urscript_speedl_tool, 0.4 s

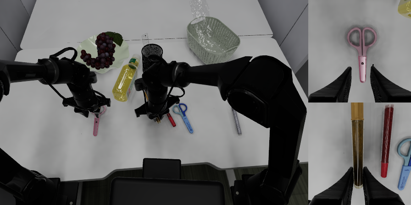R 16 645 352, 0 100 0, 93 0 36, 14. L -205 639 361, -1 100 0, 100 1 1, 30. Camera 697, 1 84 54, 100 -1 0

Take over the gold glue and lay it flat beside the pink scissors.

speedl(in_tool([-0.004, 0.000, -0.001, 0.05, -0.01, 0.00]), a=5) # right
rq_move(255) # right
speedl(in_tool([0.000, 0.000, 0.000, 0.00, 0.00, 0.00]), a=5) # left
rq_move(128) # left
